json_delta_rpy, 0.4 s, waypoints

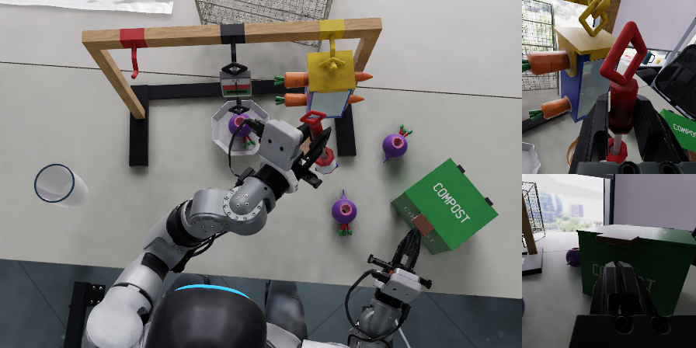R 220 -301 72, 94 -31 14, -32 -95 1, 0. L 337 -107 242, 81 -56 -16, -51 -82 27, 18. Camera 86 -43 927, 24 2 -97, 10 -100 0

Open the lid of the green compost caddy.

{"right": {"position": {"x": 13.3, "y": -12.2, "z": 53.5}, "rotation": {"roll": 0.5, "pitch": -0.4, "yaw": -0.1}}, "left": {"position": {"x": -0.1, "y": -0.1, "z": -0.1}, "grip": 0.01}}
